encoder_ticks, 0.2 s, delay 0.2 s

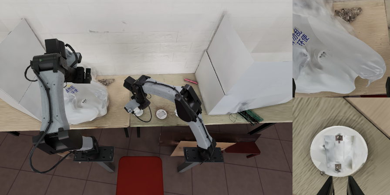R joints 53 128 108 -67 0 -80, 268 55 47, 3 3 -100, 74 67 4, 17. L joints 12 76 98 -83 6 10, 274 341 306, 49 0 -87, 1 -100 1, 98. Camera -186 41 867, 54 -2 -84, 0 -100 3
2654,3509,3275,1285,2050,1143,17,2190,2916,3165,1100,2119,2165,98

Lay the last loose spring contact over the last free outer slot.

2651,3534,3289,1281,2051,1146,16,2190,2916,3165,1100,2119,2165,98
